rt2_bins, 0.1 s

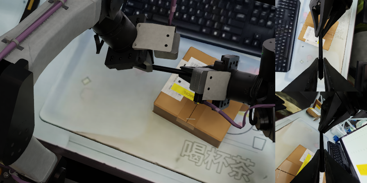R 289 42 134, 10 95 -30, 77 11 62, 9. L 274 117 151, 8 -48 -87, -99 -17 1, 12. Camera -107 -2 881, 40 15 -91, 34 -94 0

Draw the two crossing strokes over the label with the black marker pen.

0 128 128 128 128 128 128 255 128 126 129 127 127 127 255
